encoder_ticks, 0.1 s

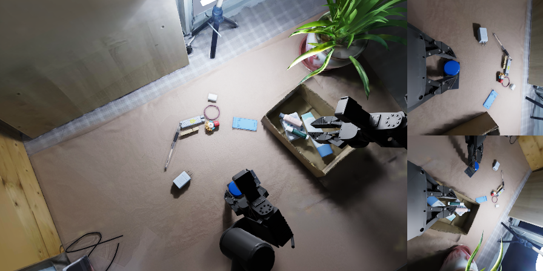R joints -39 -66 52 -127 -89 57 -27, 396 -168 142, 38 32 -87, 64 -77 0, 24. L joints 2 20 -30 -117 75 49 75, 351 97 25, 46 4 -88, 9 -100 0, 60. Camera 365 207 994, 18 -10 -98, -46 -89 0
1608,1298,2634,604,1031,2693,1740,24,2070,2277,1709,713,2901,2611,2903,60

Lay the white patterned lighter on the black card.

1608,1298,2634,604,1031,2693,1740,25,2043,2292,1736,700,2954,2653,2914,60
